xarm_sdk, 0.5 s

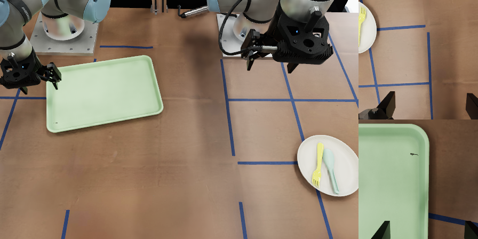R 330 -372 69, 0 0 -100, 21 -98 0, 87. L 455 252 332, -6 1 -100, -7 -100 -1, 88. Camera 857 17 801, -50 6 -87, 2 100 5
right.set_servo_cartesian([329.6, -371.6, 69.2, 180.0, -0.1, 12.3])
right.set_gripper_position(849)
left.set_servo_cartesian([454.5, 252.1, 332.4, -179.7, 3.3, -4.1])
left.set_gripper_position(850)

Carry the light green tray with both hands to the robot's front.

right.set_servo_cartesian([329.8, -371.6, 69.4, 179.9, 0.0, 12.2])
left.set_servo_cartesian([417.3, 117.0, 214.6, -179.1, 1.6, 3.1])
